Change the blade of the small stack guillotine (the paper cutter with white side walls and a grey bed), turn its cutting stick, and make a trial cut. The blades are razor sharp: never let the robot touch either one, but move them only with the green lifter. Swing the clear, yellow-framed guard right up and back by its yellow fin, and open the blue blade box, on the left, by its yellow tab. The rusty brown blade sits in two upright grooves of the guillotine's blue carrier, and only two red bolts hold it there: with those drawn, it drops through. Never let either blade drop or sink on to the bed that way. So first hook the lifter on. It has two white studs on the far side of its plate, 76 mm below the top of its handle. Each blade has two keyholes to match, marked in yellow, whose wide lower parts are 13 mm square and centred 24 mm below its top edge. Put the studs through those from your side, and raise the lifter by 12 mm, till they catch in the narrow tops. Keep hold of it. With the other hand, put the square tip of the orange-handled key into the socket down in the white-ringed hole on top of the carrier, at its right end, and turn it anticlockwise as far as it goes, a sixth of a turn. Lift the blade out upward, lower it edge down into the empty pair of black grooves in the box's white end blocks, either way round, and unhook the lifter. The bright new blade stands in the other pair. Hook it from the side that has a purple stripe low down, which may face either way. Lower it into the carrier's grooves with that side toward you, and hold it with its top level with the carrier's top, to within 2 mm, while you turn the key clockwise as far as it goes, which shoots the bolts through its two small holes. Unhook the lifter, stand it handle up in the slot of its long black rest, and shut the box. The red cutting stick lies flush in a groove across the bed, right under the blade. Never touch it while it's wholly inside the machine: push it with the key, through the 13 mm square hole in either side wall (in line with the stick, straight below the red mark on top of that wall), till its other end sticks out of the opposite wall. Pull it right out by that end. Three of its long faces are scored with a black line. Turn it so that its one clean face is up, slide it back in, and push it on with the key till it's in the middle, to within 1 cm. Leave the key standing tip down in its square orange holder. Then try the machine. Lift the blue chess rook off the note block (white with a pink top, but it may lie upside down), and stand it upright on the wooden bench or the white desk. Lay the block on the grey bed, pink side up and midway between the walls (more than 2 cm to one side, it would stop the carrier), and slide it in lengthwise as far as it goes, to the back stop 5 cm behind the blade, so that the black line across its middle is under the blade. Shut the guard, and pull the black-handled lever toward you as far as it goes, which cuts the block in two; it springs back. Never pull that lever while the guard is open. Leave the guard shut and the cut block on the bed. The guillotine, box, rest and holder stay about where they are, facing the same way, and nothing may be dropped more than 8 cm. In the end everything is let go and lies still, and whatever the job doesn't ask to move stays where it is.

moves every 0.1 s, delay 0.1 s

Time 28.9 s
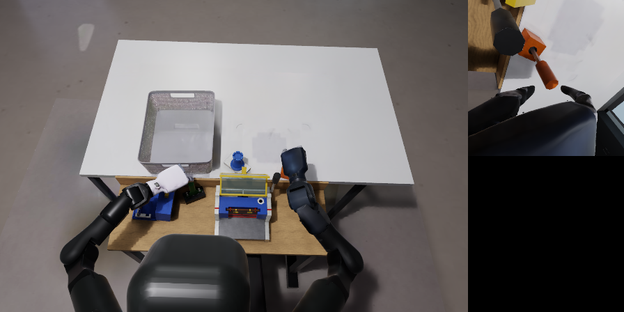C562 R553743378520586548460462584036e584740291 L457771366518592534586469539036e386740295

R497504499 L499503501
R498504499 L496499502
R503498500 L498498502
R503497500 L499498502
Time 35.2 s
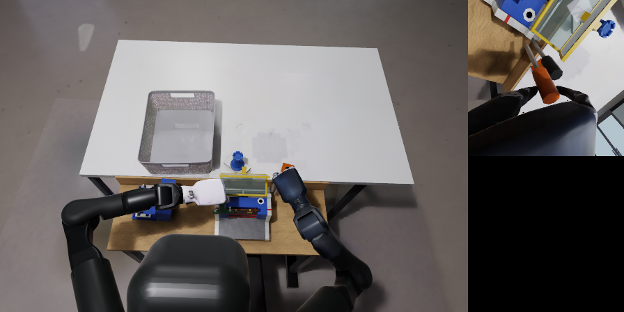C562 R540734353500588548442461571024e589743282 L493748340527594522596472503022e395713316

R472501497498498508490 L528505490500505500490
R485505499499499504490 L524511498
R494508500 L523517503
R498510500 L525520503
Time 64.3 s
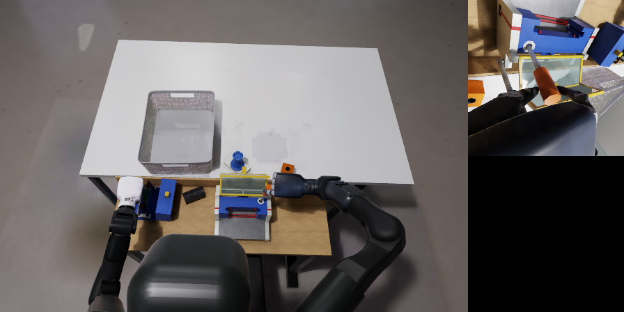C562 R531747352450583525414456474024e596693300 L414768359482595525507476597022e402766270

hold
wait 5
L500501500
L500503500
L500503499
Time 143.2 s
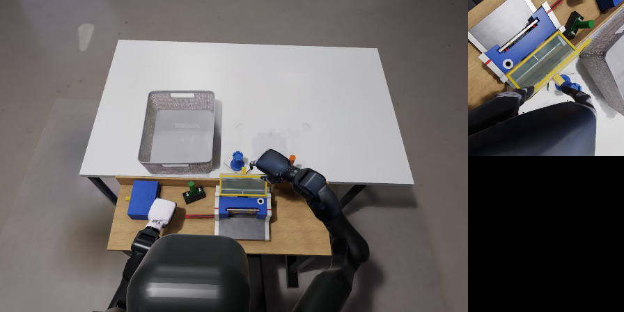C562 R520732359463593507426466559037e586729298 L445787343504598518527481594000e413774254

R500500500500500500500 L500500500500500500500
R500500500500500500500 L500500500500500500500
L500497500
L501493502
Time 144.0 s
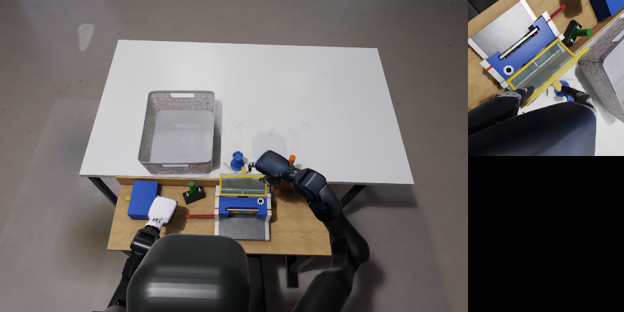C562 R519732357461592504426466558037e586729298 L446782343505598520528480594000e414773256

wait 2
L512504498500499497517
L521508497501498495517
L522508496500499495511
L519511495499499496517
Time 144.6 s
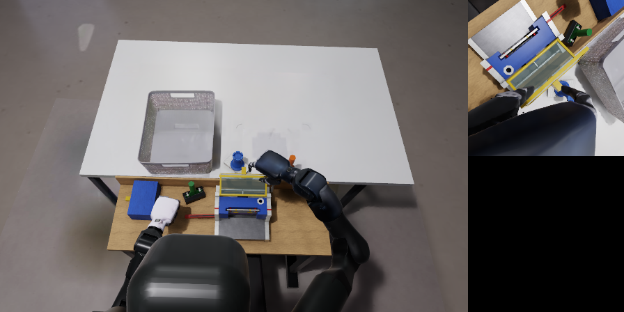C562 R519732357461592504426466558037e586729298 L452783342510597522526477594010e417774255

L515509498500499497517
L513510497499499497510
L512509497499499497500
L508506498
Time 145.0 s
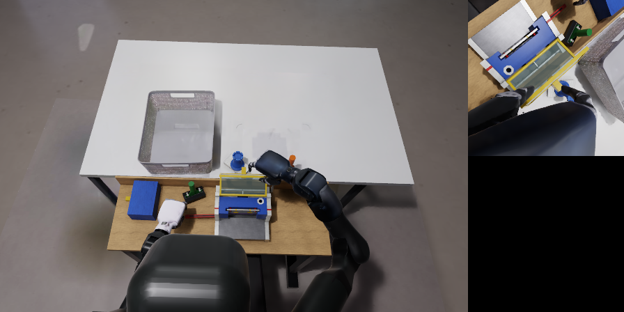C562 R519732357461592504426466558037e586729298 L456785342512597522524476594023e421775253

L505507499
L502507501
L501509501
L502509501
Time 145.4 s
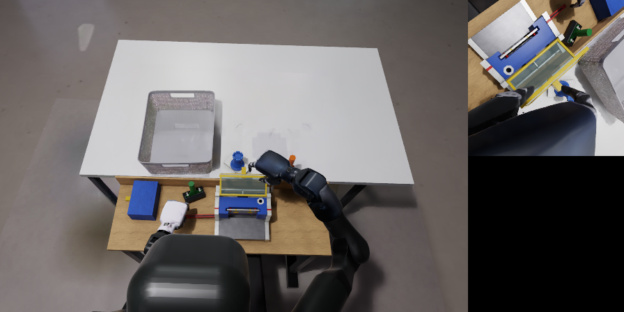C562 R519732357461592504426466558037e586729298 L457788342513597522523476594023e423776252

L502510500
L502507500
L501504499
hold
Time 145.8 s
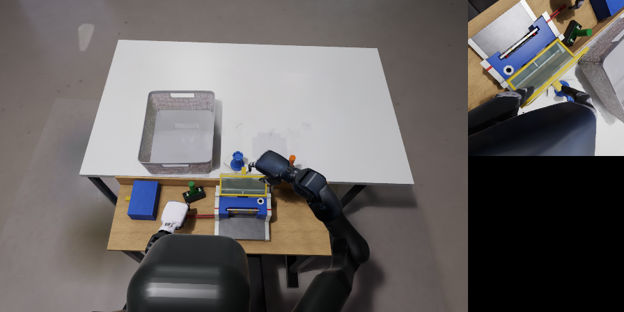C562 R519732357461592504426466558037e586729298 L457790342513597521523476594024e423776251

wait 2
L502507500
L503513500
L503516499
L502513498
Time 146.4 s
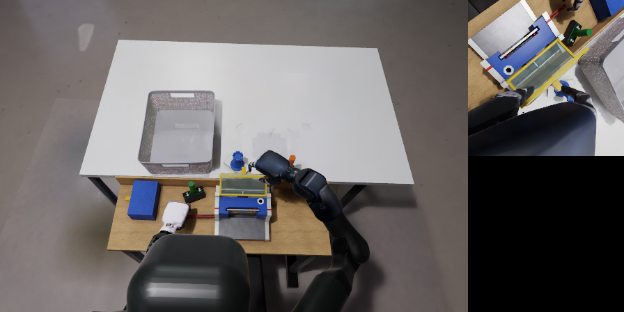C562 R519732357461592504426466558037e586729298 L458792343513597522522475594024e424776251

L502510499
L501509500
L501509501
L501509501
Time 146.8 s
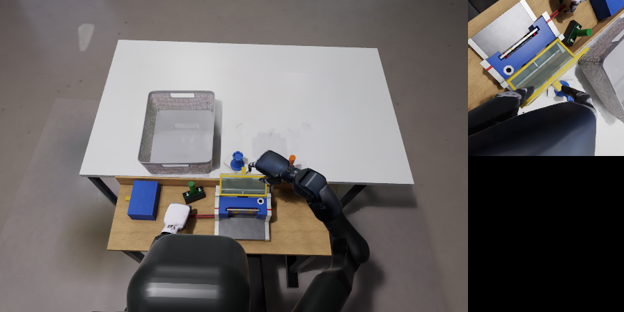C562 R519732357461592504426466558037e586729298 L459797343513597522522476594024e425776250

L502508500
L501505500
L501502500
L500501500500501500487
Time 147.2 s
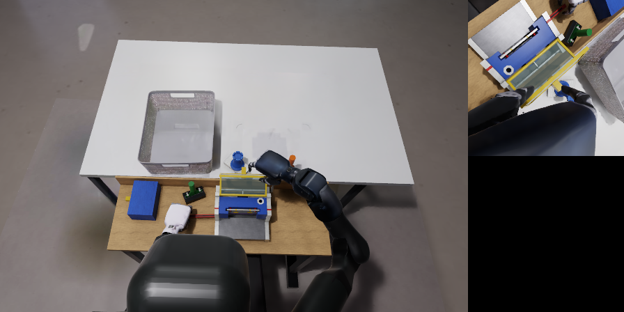C562 R519732357461592504426466558037e586729298 L459798343513597522522476594024e425776250

L500500500500501500487
L500500500500500500494
hold
hold
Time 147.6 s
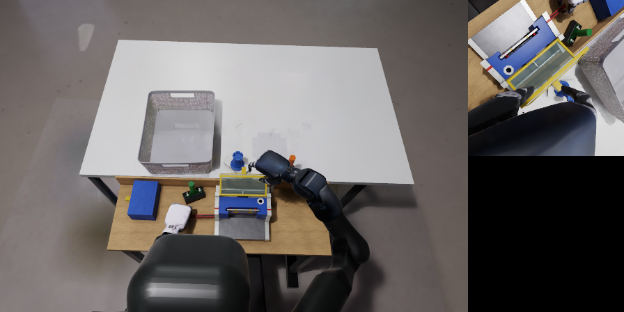C562 R519732357461592504426466558037e586729298 L459799343513597522523476594018e425776250

hold
L500500500499500500486
L500500500500500500486
L500500500500500500492
L500500500500500500492
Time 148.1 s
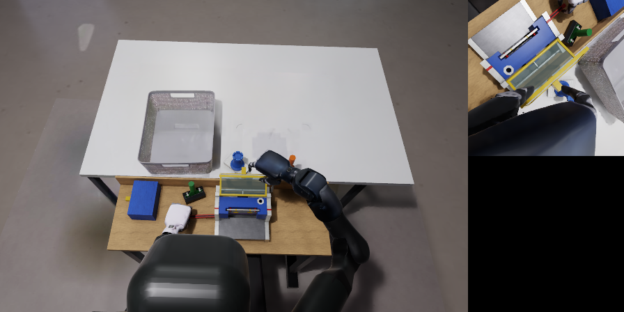C562 R519732357461592504426466558037e586729298 L459799343513597521523476594013e425776250

L500500500500500500492
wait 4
L498498502
L497497504
L495497503
L494497502
L493499502
L493500501
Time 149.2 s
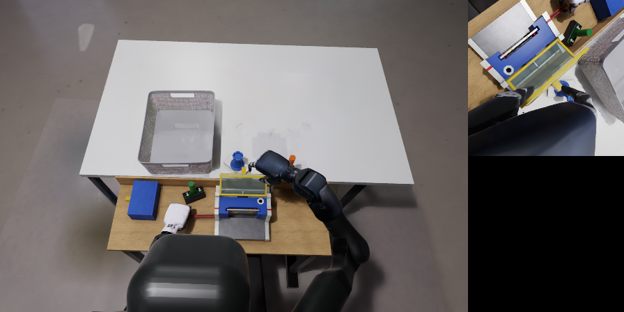C562 R519732357461592504426466558037e586729298 L458798343514597521523476594013e424776250

L493499501
L492499501
L494500500
L497500500
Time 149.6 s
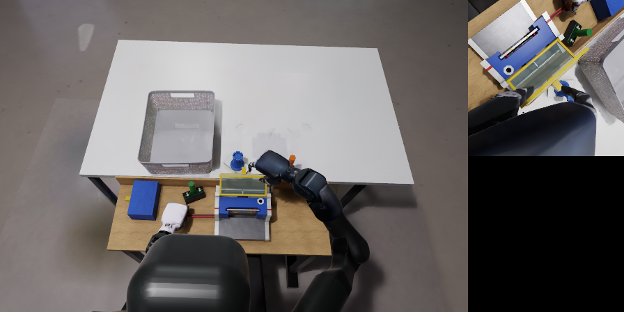C562 R519732357461592504426466558037e586729298 L456798344514597521523476594013e422776251

hold
hold
R488498491498496504491 L494499500
R477495482495491507491 L489498500
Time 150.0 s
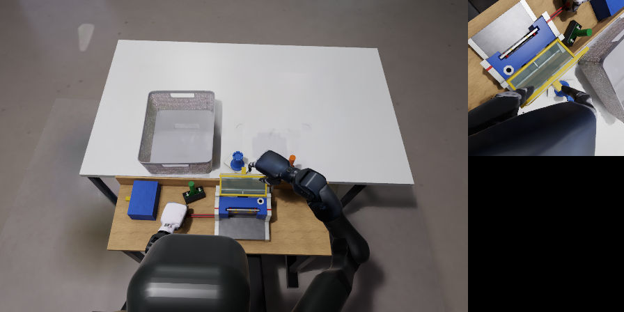C562 R519731357461592504426466558037e586730298 L455798344514597521523476594013e422775251

R474495481495490507500 L487497500
R473495479494491508500 L484498500
R471494475492490509500 L484498500
R476496479493492508500e494503503 L484499500
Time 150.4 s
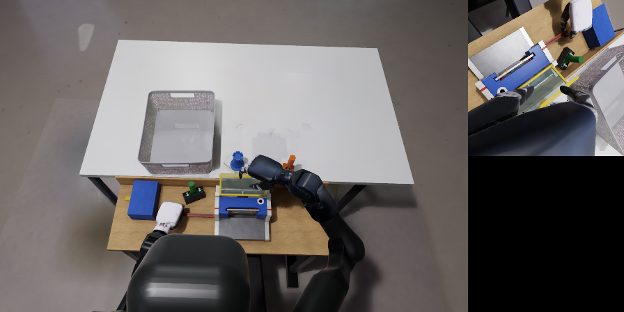C562 R509729349451587491423462551035e583731299 L451797344514597521523476594012e418775251

R477496479492493508500e494504502 L486488499
R477496476489493509500 L488478499
R483496482492495507500 L492480501
R486498485492496506500 L498475500503501500493
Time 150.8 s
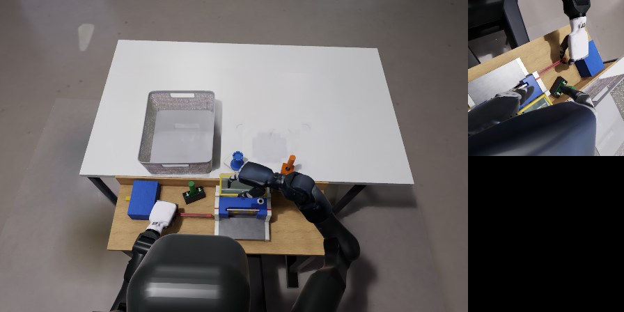C562 R501727341443579476423459549035e580733300 L446793344513597520523477595012e414774251

R487499483489497506500 L504467497503501500493
R486499482488497506500 L506460497505501500493
R486500480486498507500 L510470490511503499493
R486500480483500507500 L515481482517505499493
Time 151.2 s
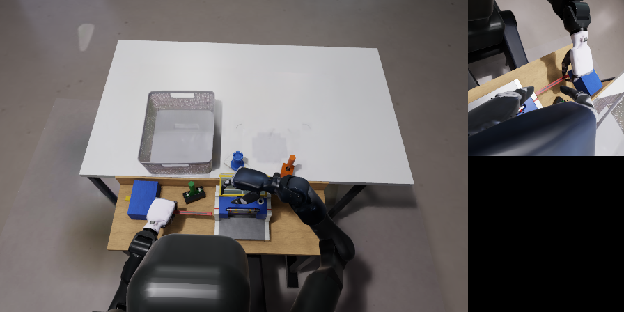C562 R495726334437567461425460552035e577737299 L448779343515595528525468592012e414774249

R488503482481502506500 L516496473517505499493
R490504484481503506500 L518503469516505499493
R493506489481506505500 L521503469516506499493
R495508491481507503500e505507490 L520504471515506499493
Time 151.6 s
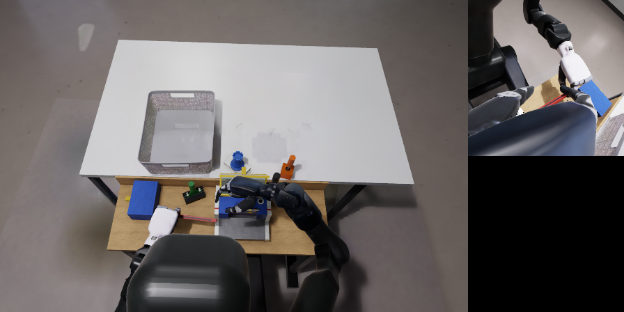C562 R492727329431552450430468564035e576741297 L453775335518585550530447579012e414774238

R498509494484507502500e509502491 L520503474515506499493
R502510497487507500500 L521503477516506499493
R506512501486510499500 L523502481516505499493
R510515503485511496500e545448503 L524502484516505499493
